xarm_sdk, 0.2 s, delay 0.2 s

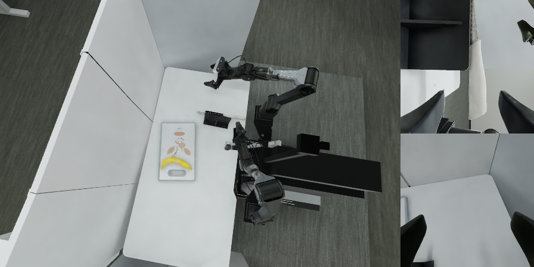R 374 -363 259, 81 -13 -57, -16 -99 0, 98. L 177 -142 139, 31 -93 -21, 1 -22 97, 65. Camera 331 164 1142, 4 -23 -97, -98 -17 0
right.set_servo_cartesian([374.0, -362.6, 258.6, -179.6, -55.0, -9.7])
right.set_gripper_position(835)
left.set_servo_cartesian([177.1, -141.6, 139.5, 102.4, -3.3, 17.5])
left.set_gripper_position(556)

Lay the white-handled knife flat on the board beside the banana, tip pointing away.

right.set_servo_cartesian([373.9, -362.6, 258.5, -179.7, -55.0, -9.7])
right.set_gripper_position(840)
left.set_servo_cartesian([161.8, -144.6, 147.4, 98.4, -1.3, 14.9])
left.set_gripper_position(557)
